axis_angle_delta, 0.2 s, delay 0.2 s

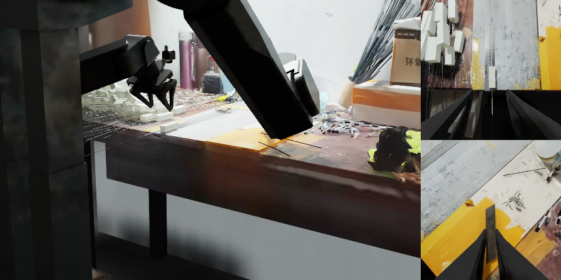R 594 -11 42, 36 35 -86, 72 -69 2, 16. L 460 219 76, 48 1 -88, 1 -100 -1, 59. Camera -688 -714 384, 80 54 -26, 56 -83 1

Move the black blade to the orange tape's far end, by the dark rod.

right position: 0.6 0.5 -2.3; rotation: 0.06 0.44 -0.90 1.7; gripper: 0.5
left position: 0.0 0.0 0.0; rotation: -0.81 -0.29 0.50 0.1; gripper: 6.0
